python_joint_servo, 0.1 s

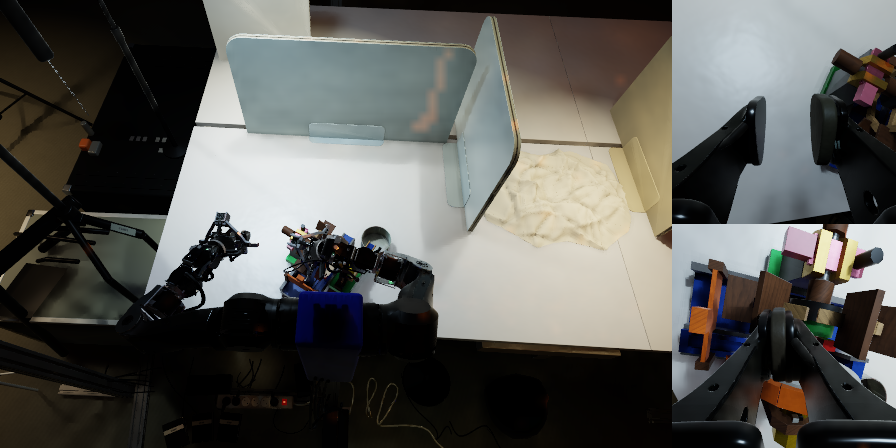R joints 46 14 -72 99 32 0 -68, 297 76 193, 34 41 -84, 93 -30 23, 0. L joints -6 -67 23 110 -76 18 33, 319 270 238, 67 -19 -72, -10 -98 17, 31. Camera -200 -13 1278, 48 1 -88, 4 -100 1
right.servo_j([0.808, 0.237, -1.256, 1.721, 0.554, 0.001, -1.192])
right.gripper.move(0.000)
left.servo_j([-0.097, -1.165, 0.393, 1.911, -1.332, 0.315, 0.575])
left.gripper.move(0.031)

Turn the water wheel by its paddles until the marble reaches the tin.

right.servo_j([0.790, 0.214, -1.308, 1.731, 0.491, 0.000, -1.194])
